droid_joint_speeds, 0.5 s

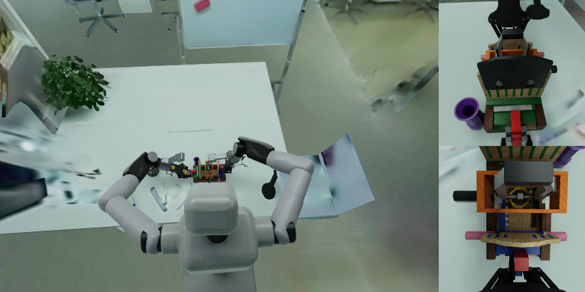R joints 82 33 -108 -82 40 35 45, 440 -70 49, 0 28 -96, 100 -2 -1, 10. L joints -63 46 95 -64 -42 -11 -57, 446 146 26, -2 -72 -69, -100 4 0, 30. Camera -170 4 1345, 51 -3 -86, -6 -100 0

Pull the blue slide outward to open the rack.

[0.00, 0.01, 0.00, 0.00, 0.00, -0.01, 0.00, 1.00, 0.00, 0.00, 0.00, 0.00, 0.00, 0.00, 0.00, 1.00]
